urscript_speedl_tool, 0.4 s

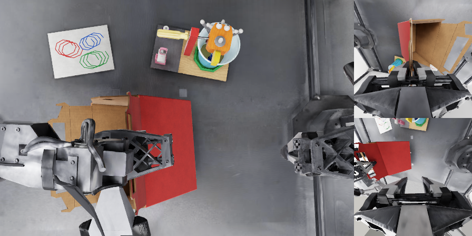R 229 530 -21, -38 93 -2, 92 38 4, 46. L -32 581 -18, 19 98 7, -98 20 -7, 2. Camera 867, 7 100 6, 100 -7 0

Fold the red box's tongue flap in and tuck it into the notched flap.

speedl(in_tool([0.000, 0.000, 0.000, 0.00, 0.00, 0.00]), a=5) # right
rq_move(45) # right
speedl(in_tool([0.001, -0.108, 0.037, 0.14, 0.01, 0.01]), a=5) # left
rq_move(255) # left
